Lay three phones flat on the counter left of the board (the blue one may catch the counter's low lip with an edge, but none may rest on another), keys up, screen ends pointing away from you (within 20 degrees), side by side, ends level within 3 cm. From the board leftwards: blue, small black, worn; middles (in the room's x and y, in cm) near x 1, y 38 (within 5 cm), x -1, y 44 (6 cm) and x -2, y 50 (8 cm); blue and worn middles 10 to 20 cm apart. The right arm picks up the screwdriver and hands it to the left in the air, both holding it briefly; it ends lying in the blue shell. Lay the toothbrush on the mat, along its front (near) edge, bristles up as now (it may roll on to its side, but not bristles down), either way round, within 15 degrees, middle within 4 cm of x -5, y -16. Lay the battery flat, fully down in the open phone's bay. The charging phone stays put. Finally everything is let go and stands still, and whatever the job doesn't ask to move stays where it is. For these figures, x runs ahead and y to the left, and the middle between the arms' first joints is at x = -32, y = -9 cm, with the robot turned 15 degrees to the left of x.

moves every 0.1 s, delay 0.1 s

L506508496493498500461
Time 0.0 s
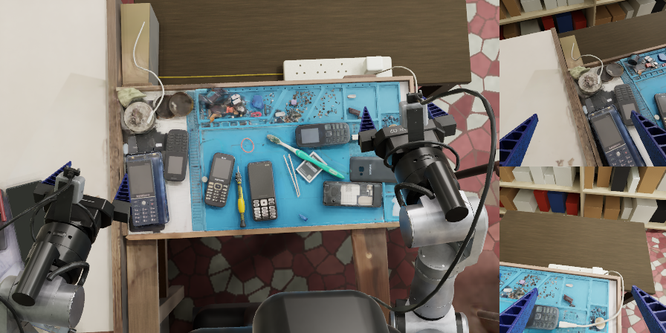C585 R571808310485559580598498520104e584803206 L437810280517559579598501479104e424782163

L513515493485495501461
L519515494484495501474
L519514494484496501494
L517516493483496501500
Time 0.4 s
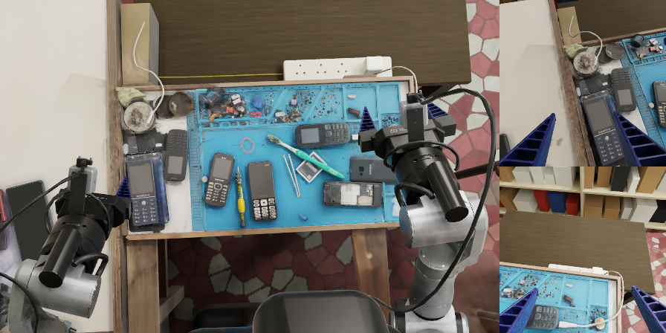C585 R571808310485559580598498520103e584803206 L441816276511574566599497487065e420784173

L516516495484496501500
L514519496484495501500
L512521496483495501500
L510522496483495501500e490490543
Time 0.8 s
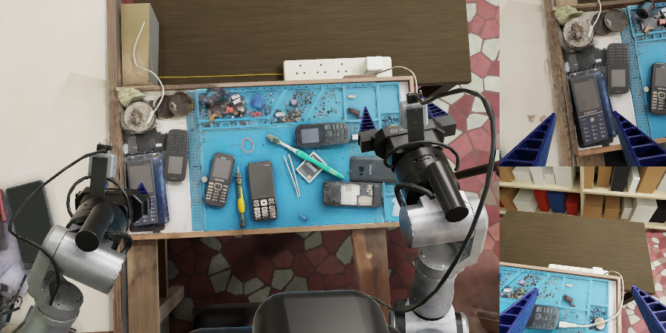C585 R571808310485559580598498520103e584803206 L447824273506588547600496495065e417786190

L508523496483495501500e489486541
L504524496482495502500
L504524497482495501500
L504523499483495501500e503492534
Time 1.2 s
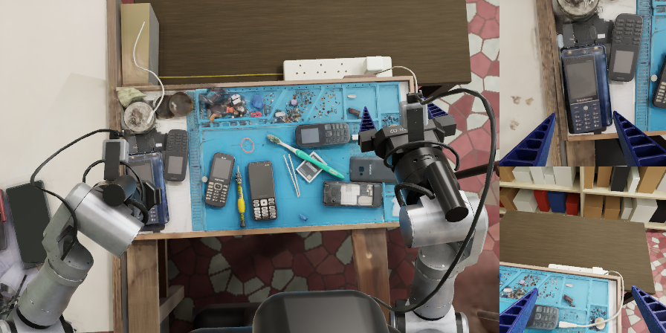C585 R571808310485559580598498520103e584803206 L450833271502597524600497504065e416783206

L502520499486495501500e499488529
L498515501490496501500
L499513500493498500500
L500511500496499500500e496490509
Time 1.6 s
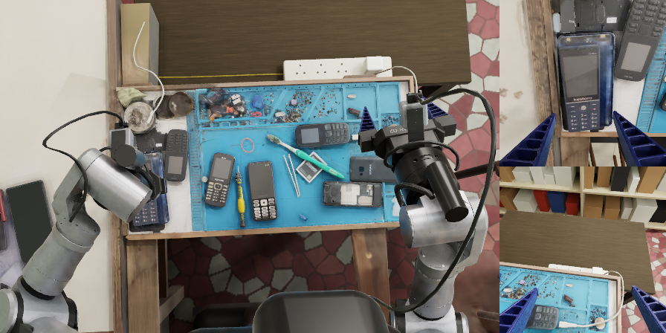C585 R571808310485559580598498520103e584803206 L450841271500600506599499511065e417781216

L501509499497499500500e491486508
L498507500
L500506500
L499505500499499500500
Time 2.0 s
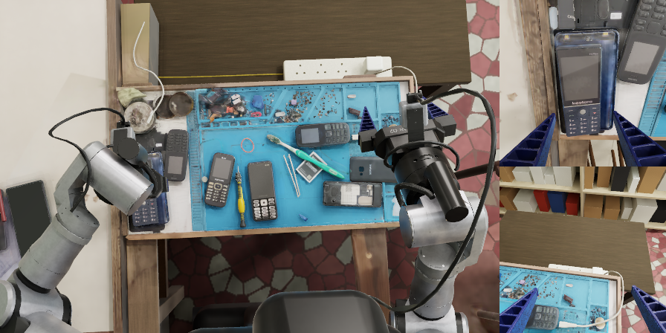C585 R571808310485559580598498520103e584803206 L451844271500600502599500512065e416778219

L500505500e493486508
L500506500498500500500e492483510
L497504501
L499502500
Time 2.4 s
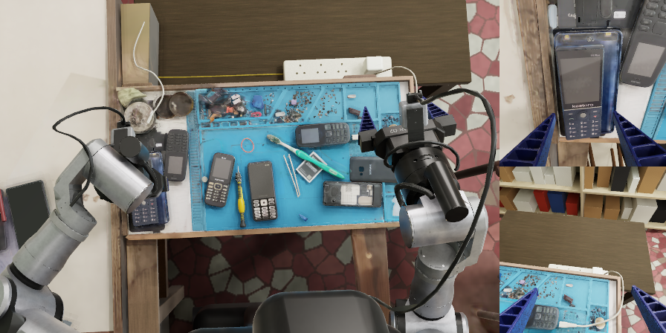C585 R571808310485559580598498520103e584803206 L451846271500600500599500512065e414774220

L500501501
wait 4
L500505500
L499509500
L499510498
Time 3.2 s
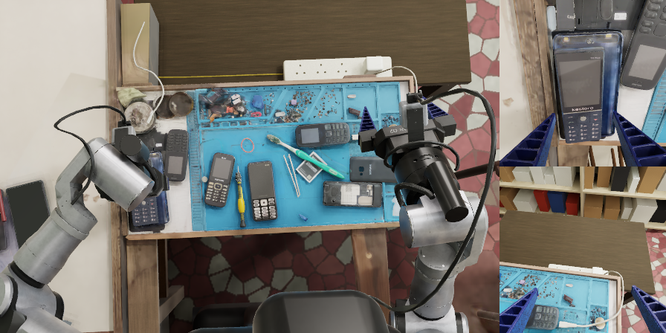C585 R571808310485559580598498520103e584803206 L451848271500600500599500512065e414774221

L499509498e497494502
L499507499e496493504
L498505500
L500505499
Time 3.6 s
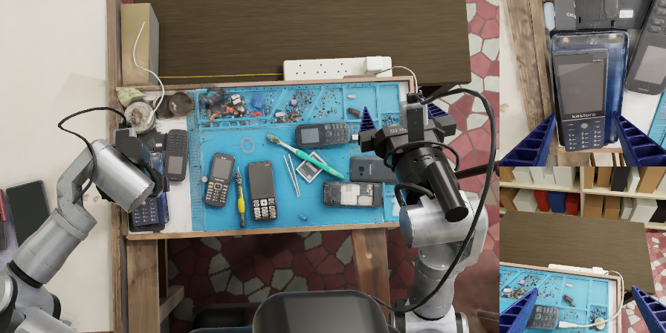C585 R571808310485559580598498520103e584803206 L450851271500600500599500512065e413773221

L499505500
L499506499
L499504499
L500502499e498496502
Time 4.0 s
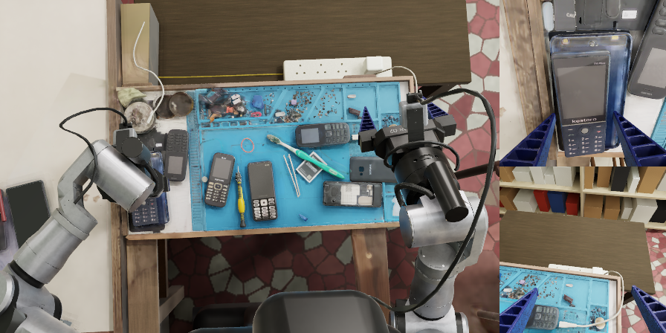C585 R571808310485559580598498520103e584803206 L450853271500600500599500512065e414774221

Le498495503
hold
hold
hold
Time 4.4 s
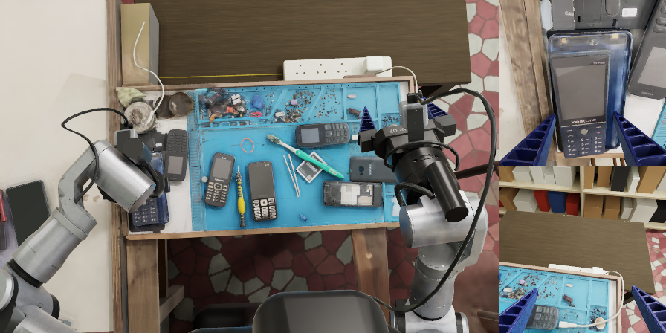C585 R571808310485559580598498520103e584803206 L450853271500600500599500512065e413773222

L499500500500500501460
L499500500500500500460
L500500500500500500460
L500500500500500500460
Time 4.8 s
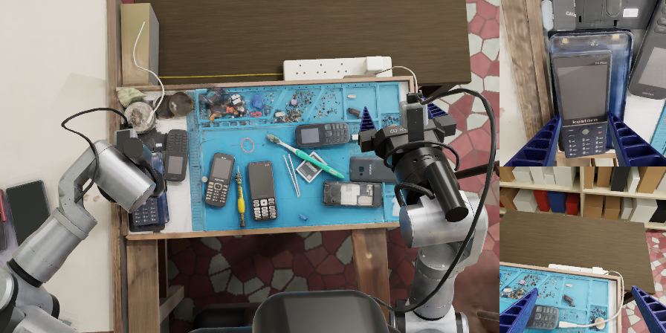C585 R571808310485559580598498520103e584803206 L450853271500600500599500512053e413773222

L500500500500500500460
L500485500
L500470500
L501477503
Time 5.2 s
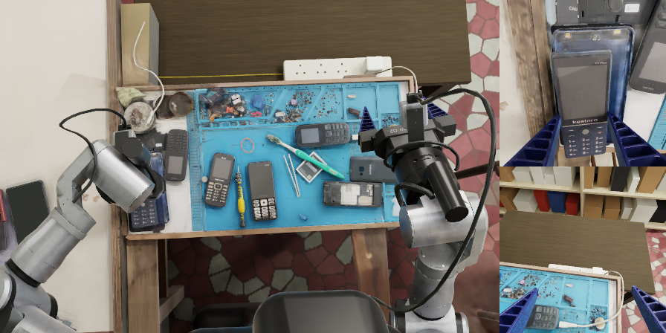C585 R571808310485559580598498520103e584803206 L450850270500600499599500513053e413772222

L501492502
hold
hold
L491495509500501500490
L481490519499503500490
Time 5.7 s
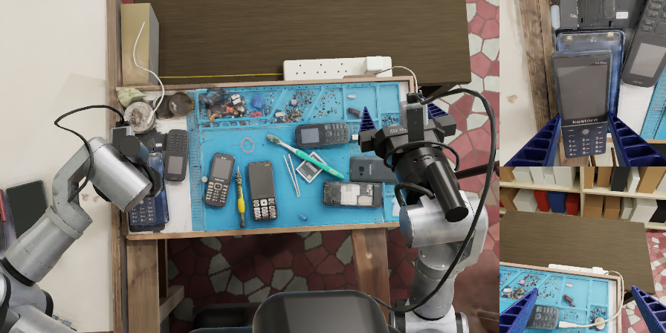C585 R571808310485559580598498520103e584803206 L450846271500600500599500512053e412769223

L477488524
L477493524500501500490
L475498525499502499490
L473499527500502499490e503489515
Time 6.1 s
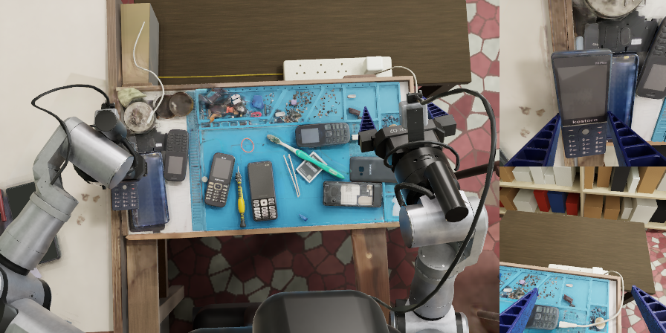C585 R571808310485559580598498520103e584803206 L441843279500600498600500507053e412766226

L483499519e501490511
L481500518500501500490
L478501522499502499490
L473501526499501500490
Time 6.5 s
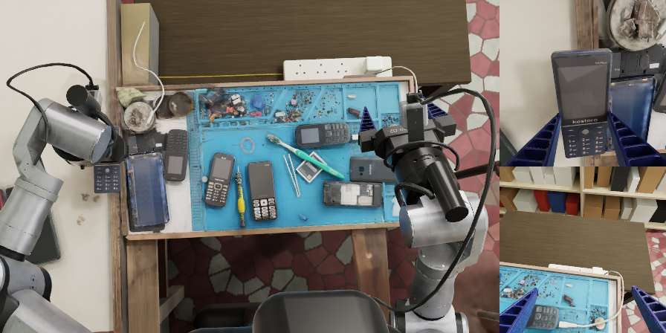C585 R571808310485559580598498520103e584803206 L432843288501600498600499504052e413763231

L483501517
L487507513500500500490
L488513513
L488513511499501500490
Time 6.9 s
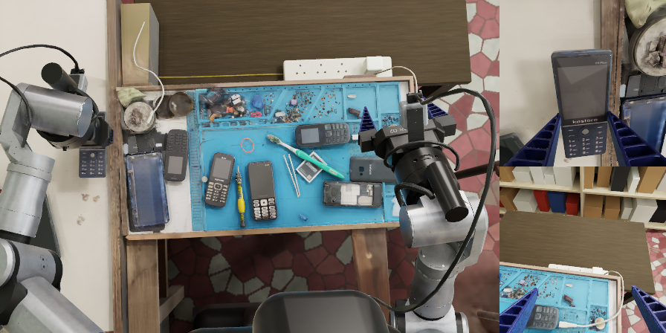C585 R571808310485559580598498520103e584803206 L425845295502600497600498502052e418762237

L491510509
L494505506
L497506502
L500508501
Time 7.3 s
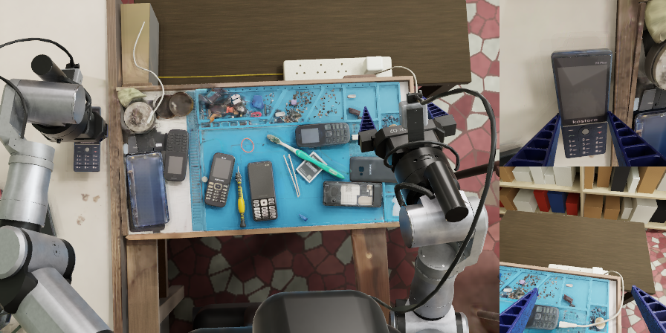C585 R571808310485559580598498520103e584803206 L422848298502600497600498501052e422763241

L500509500
L499507500
L499506500
L500506500
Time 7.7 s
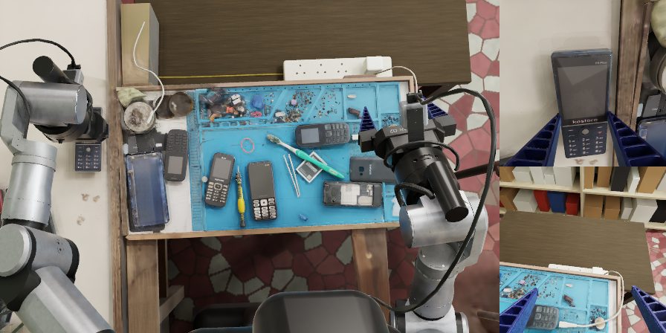C585 R571808310485559580598498520103e584803206 L422851298502600497600498501052e423764241

L500506500
L499506500
L499504500
hold
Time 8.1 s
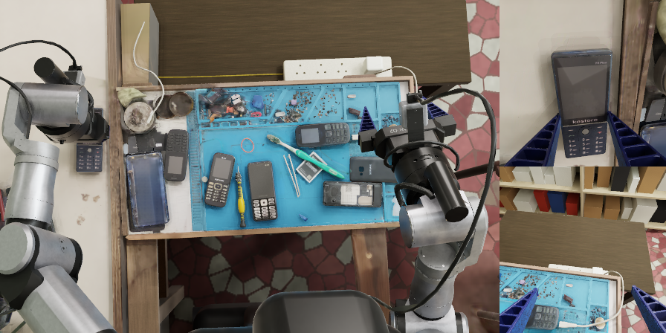C585 R571808310485559580598498520103e584803206 L422853298502600497600498501052e424765242

hold
hold
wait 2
L500500501500500500514
L500500500500500500511
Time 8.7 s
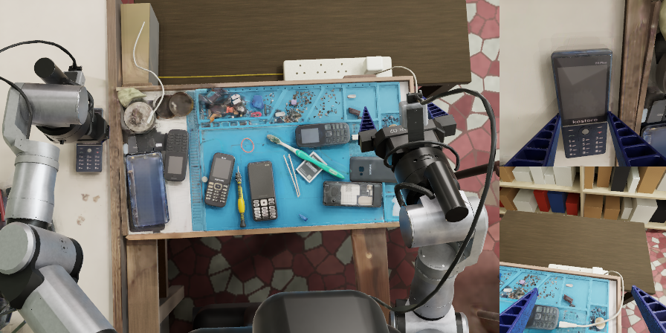C585 R571808310485559580598498520103e584803206 L422854298502600497600498501053e424765242

L500500500500500500509
hold
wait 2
L505483498501501500500
L509466496502501500500
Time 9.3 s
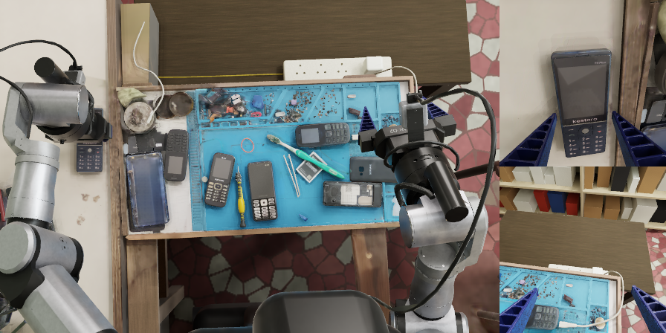C585 R571808310485559580598498520103e584803206 L422852298502600497600498501063e423765241

L522471493504503499500
L532486489504504499500
L534493485503505499500
L532495487504504500500
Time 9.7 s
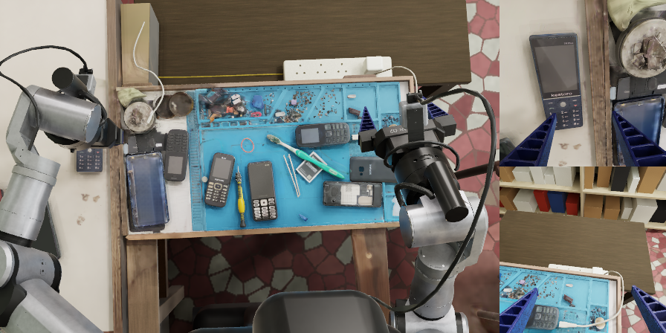C585 R571808310485559580598498520103e584803206 L431843295502600501600498499063e416763235

L533498486504504500500
L534500486504504499500
L533500486504504500500
L533500485504504500500
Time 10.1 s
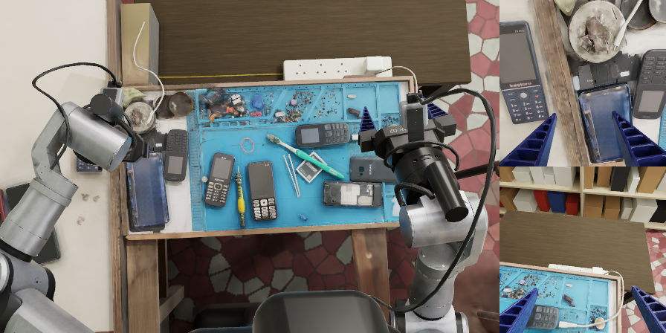C585 R571808310485559580598498520103e584803206 L444842290502600507600498494063e414765231

L534500485503504499500
L534500485503504499500
L534500485504504500500
L534500484504504500500
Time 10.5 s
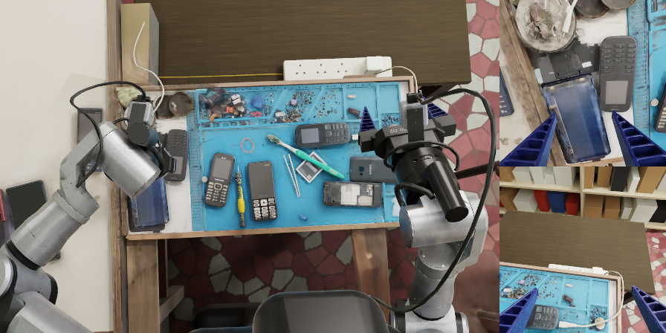C585 R571808310485559580598498520103e584803206 L457842284503599513600499490063e414768229

L534500484503504500500
L534500484503503500500
L534500485503503499500
L534500486504504499500
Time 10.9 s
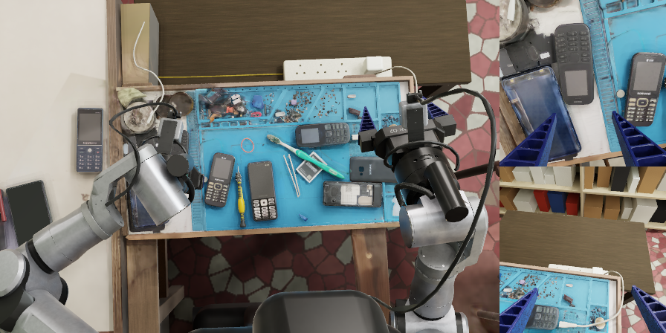C585 R571808310485559580598498520103e584803206 L470843278503598518599499487063e418772229

L531501487504504500500
L527501487502503500500
L521500490502502500500
L515503494
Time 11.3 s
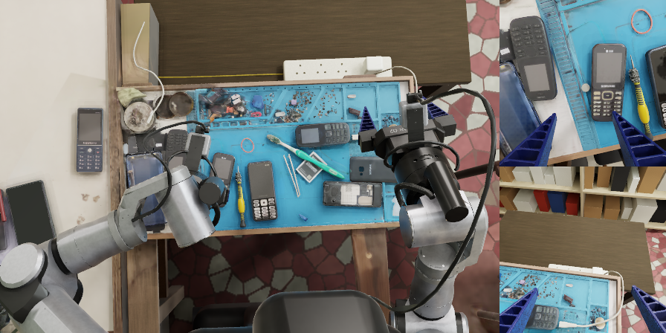C585 R571808310485559580598498520103e584803206 L482843274504597522599500483063e422776231

L512507495501502500500e503498505
L508507496e501496505
L505506498501501500500
L504505498
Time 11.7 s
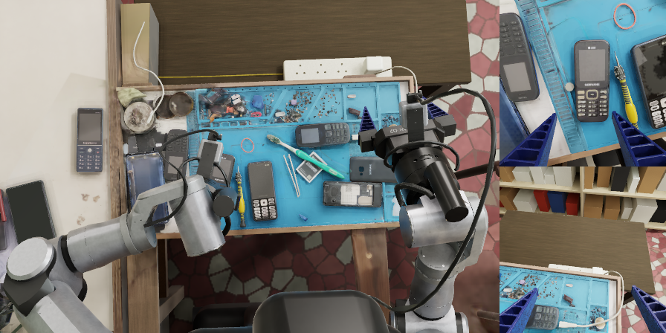C585 R571808310485559580598498520103e584803206 L486845272505597524598500481063e424777232

L504505497
L504504498501501500500
L504504498
L504504497e501497505
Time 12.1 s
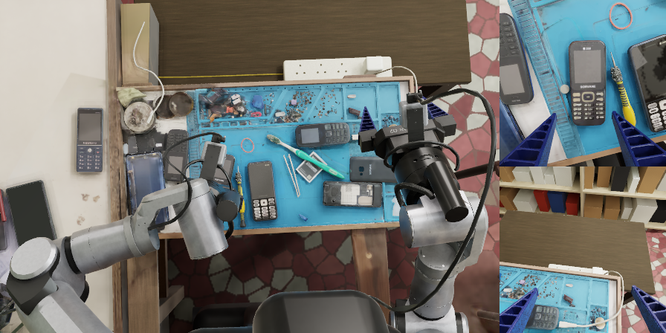C585 R571808310485559580598498520103e584803206 L488847271505597525598500480063e425778232

L504503497e501496505
hold
hold
hold
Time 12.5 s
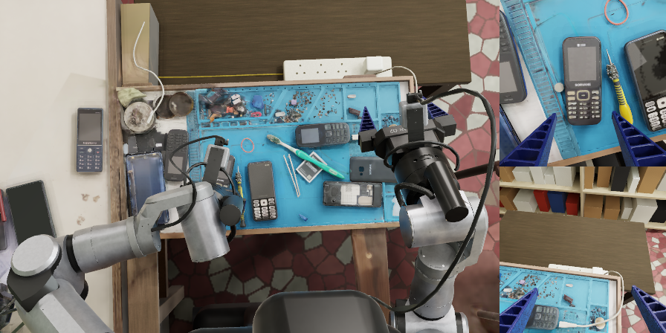C585 R571808310485559580598498520103e584803206 L489848270505597525598500480063e425777233

hold
L501506502500500500494
L501510503500500500494
L500510502
L500509501
L500507501
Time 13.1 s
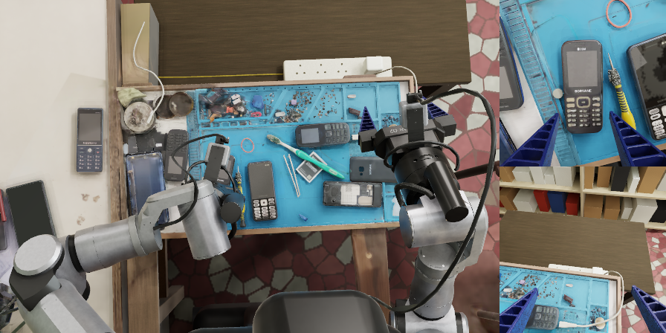C585 R571808310485559580598498520103e584803206 L489851272505597526598500480057e426778233

L500506500
L500506500
L500506500
L500506500
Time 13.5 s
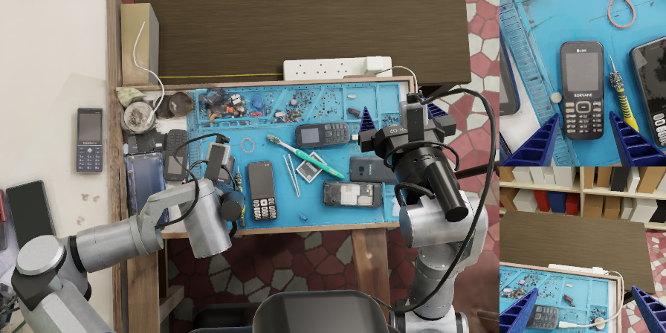C585 R571808310485559580598498520103e584803206 L489853272505597526598500480057e427779232

L500504500
L500502499
hold
hold
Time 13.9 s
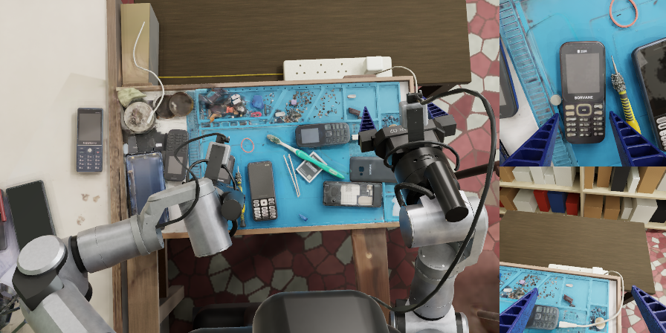C585 R571808310485559580598498520103e584803206 L489854272505597525598500480057e427779232

hold
L500501500500500500460
L500501500500500500460
L500500500500500500460
L500500500500500500460
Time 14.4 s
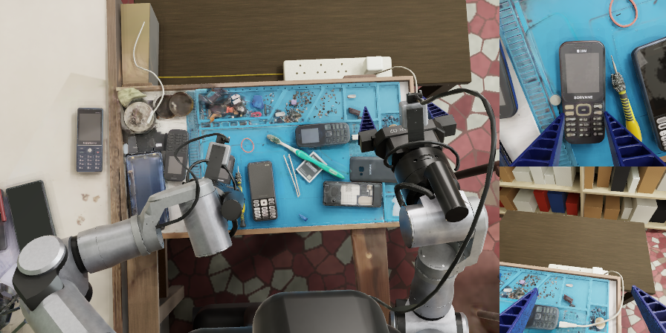C585 R571808310485559580598498520103e584803206 L489854272505597525598500480045e427779232

L500500500500500500460
L500485500
L500470500
L502475503
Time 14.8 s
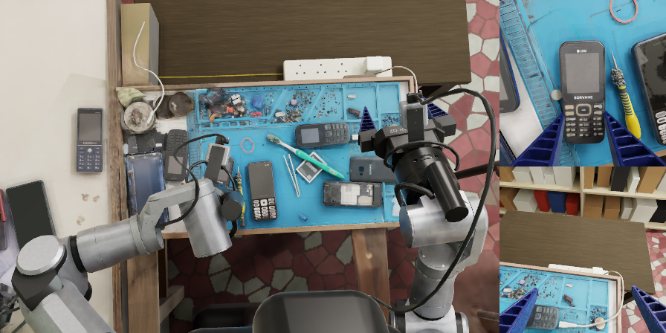C585 R571808310485559580598498520103e584803206 L489851271505597524598500480045e427779233

L502490503
hold
hold
L484490503500499500490
L469480507500498500490
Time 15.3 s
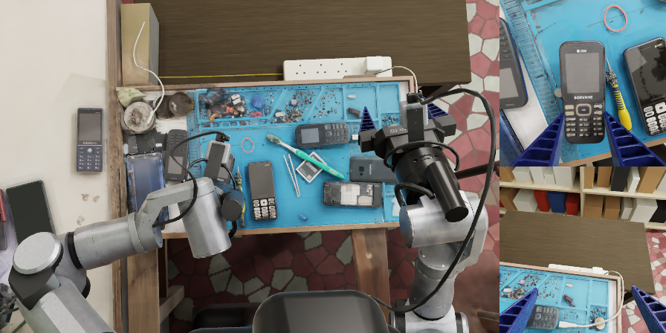C585 R571808310485559580598498520103e584803206 L488847272505597525598500480045e425776233

L464485511501497500490
L466494509
L465499507500498500490
L478499505
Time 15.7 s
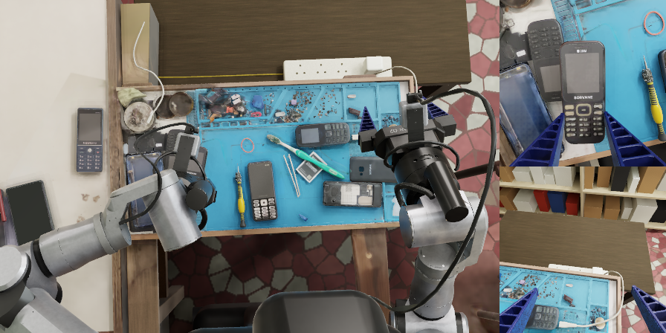C585 R571808310485559580598498520103e584803206 L474843275504597525598500482045e416769229

L478499506500498500490
L471499507500498500490
L461499510500497501490
L478500505
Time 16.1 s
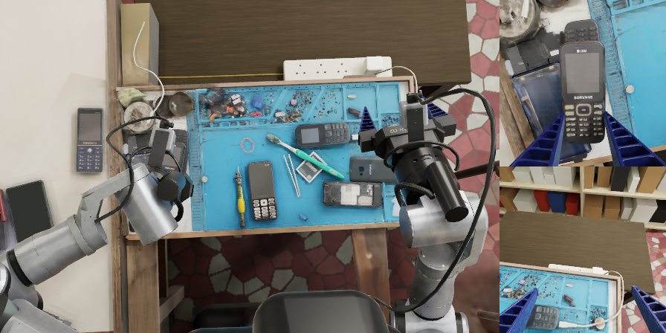C585 R571808310485559580598498520103e584803206 L463842278504597525599500485045e410764225

L477499506500497500490e493496489
L471499507e490493486
L462500509500497500490
L477500506
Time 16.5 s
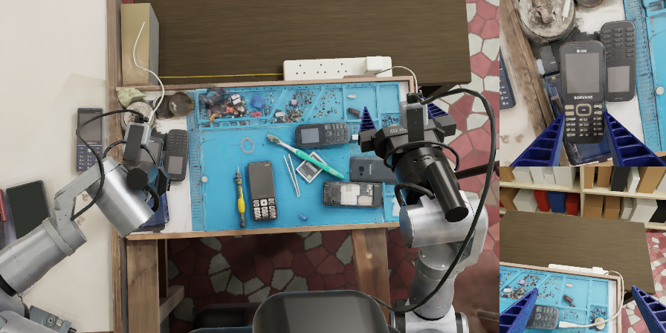C585 R571808310485559580598498520103e584803206 L452842280503597525599500487045e406761220

L477499506500498500490
L471499507500498500490
L461499510501496501490
L477499506
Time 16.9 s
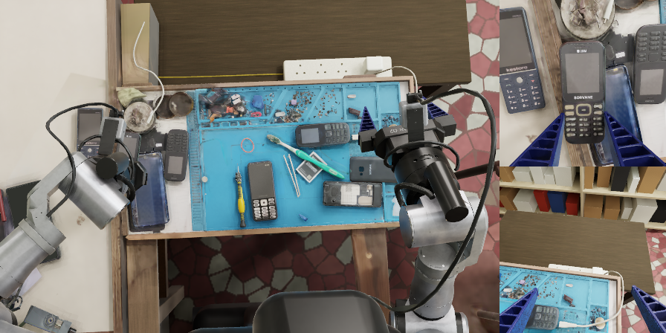C585 R571808310485559580598498520103e584803206 L441842282503597524599500489045e403757217

L477499505
L471499507500499499490
L460499509500497500490
L476499506
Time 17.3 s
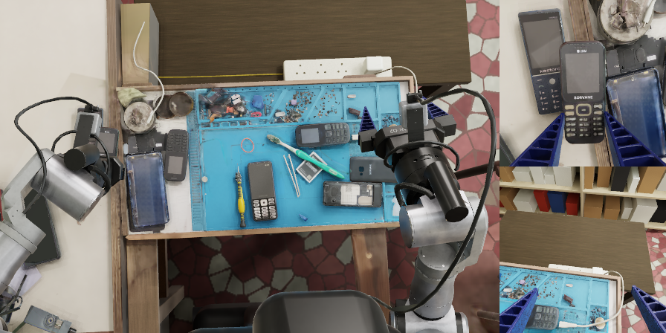C585 R571808310485559580598498520103e584803206 L430842285503597525600500491045e401753215

L476499506500497501490e500502497
L471499508e500502498
L463500509500497500490
L477499506
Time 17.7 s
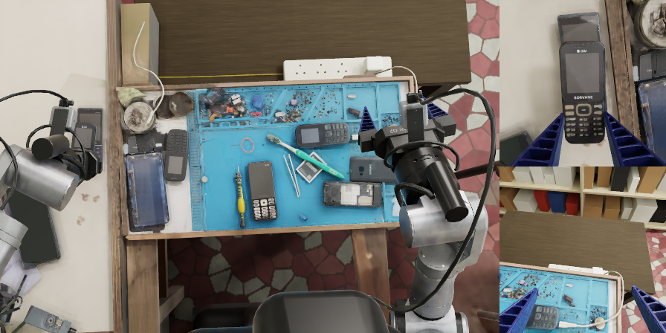C585 R571808310485559580598498520103e584803206 L419843287502597524600500493045e401753214

L476499506500497500490
L470499507
L462498510501497500490
L477498507501497500490
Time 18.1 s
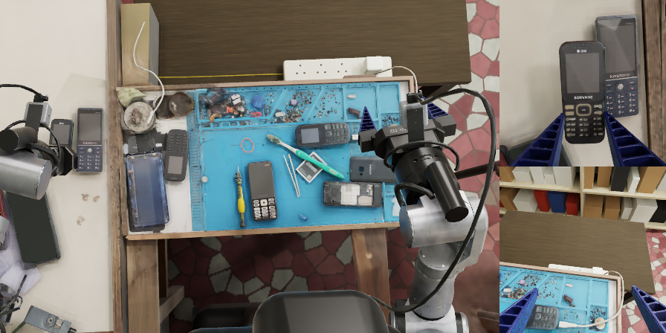C585 R571808310485559580598498520103e584803206 L407843289501597524600500495045e401753214

L478499507
L472500509500498500490
L463500510500496500490
L478499507
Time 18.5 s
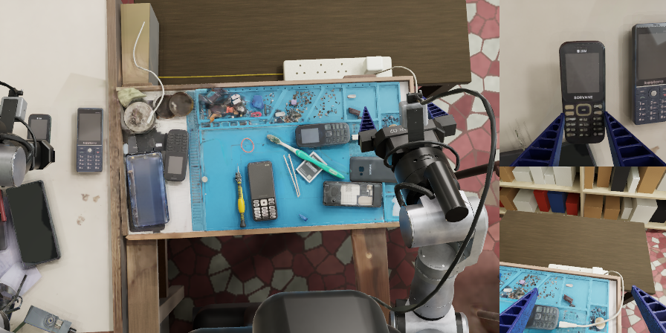C585 R571808310485559580598498520103e584803206 L396843292501597524600500498045e402754216

L484506505
L487512505500499500490
L486513504
L488510503
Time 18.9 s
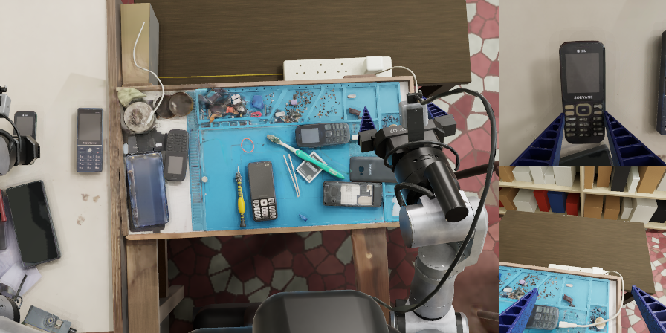C585 R571808310485559580598498520103e584803206 L389847293500597523600500500045e404757220

L493510502
L497509502
L500507501
L499505501
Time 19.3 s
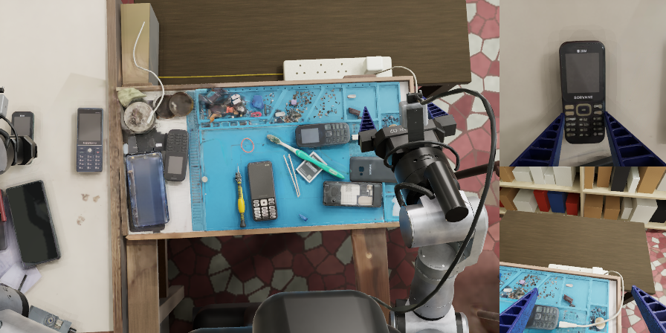C585 R571808310485559580598498520103e584803206 L387851294500597523600500500045e406759222

L499505501
L499505501
L500504502
L500504501
